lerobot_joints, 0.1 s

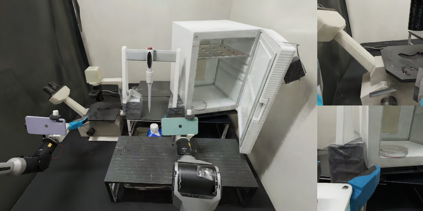R joints -4 88 -32 -7 -49 140, 500 -312 68, 99 -9 -5, -9 -100 3, 114. L joints -1 91 -38 -8 -49 144, 535 246 68, 100 -5 -4, -5 -100 -7, 116. Camera -171 -187 599, 83 -3 -56, -4 -100 0
{"right_j1.pos": -4.3, "right_j2.pos": 88.1, "right_j3.pos": -32.1, "right_j4.pos": -7.0, "right_j5.pos": -49.4, "right_j6.pos": 140.0, "right_grip.pos": 98, "left_j1.pos": -0.5, "left_j2.pos": 90.8, "left_j3.pos": -37.5, "left_j4.pos": -7.7, "left_j5.pos": -49.0, "left_j6.pos": 144.2, "left_grip.pos": 100}

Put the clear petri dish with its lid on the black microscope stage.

{"right_j1.pos": -16.8, "right_j2.pos": 85.8, "right_j3.pos": -32.6, "right_j4.pos": -25.4, "right_j5.pos": -50.1, "right_j6.pos": 152.7, "right_grip.pos": 94, "left_j1.pos": -0.5, "left_j2.pos": 90.8, "left_j3.pos": -37.5, "left_j4.pos": -7.7, "left_j5.pos": -49.0, "left_j6.pos": 144.2, "left_grip.pos": 100}
